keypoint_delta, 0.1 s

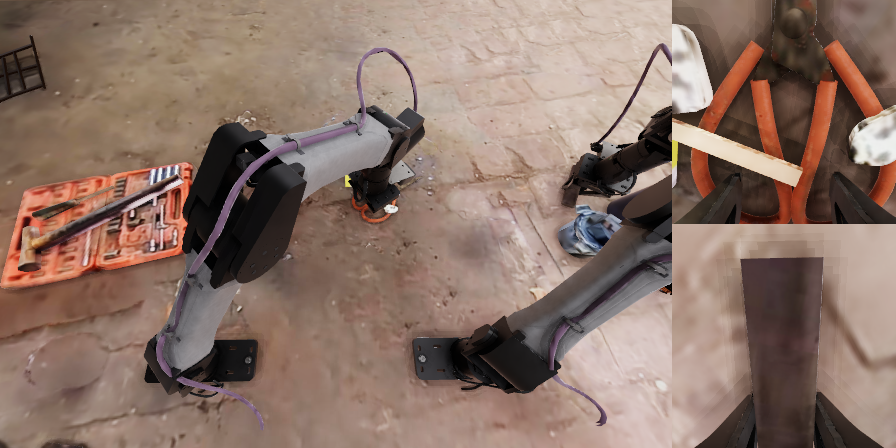R 603 538 319, 11 98 13, 87 -3 -49, 28. L 87 533 282, 7 100 6, 55 1 -83, 44. Camera 554, 0 92 38, 100 0 0

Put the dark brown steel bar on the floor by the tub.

R499504500522499486474501513 L498509497502500492497501499
